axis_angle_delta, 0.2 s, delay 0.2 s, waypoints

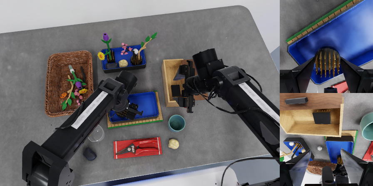R 389 -162 140, 28 37 -89, -96 19 -22, 64. L 360 44 39, 2 -2 -100, -50 -87 1, 56. Camera 161 0 743, 36 -5 -93, -13 -99 0

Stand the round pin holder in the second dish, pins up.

right position: 1.3 -1.6 -1.8; rotation: -0.82 0.56 0.15 15.2; gripper: 6.4
left position: -0.6 0.4 -1.0; rotation: 0.65 0.76 0.00 1.8; gripper: 1.6
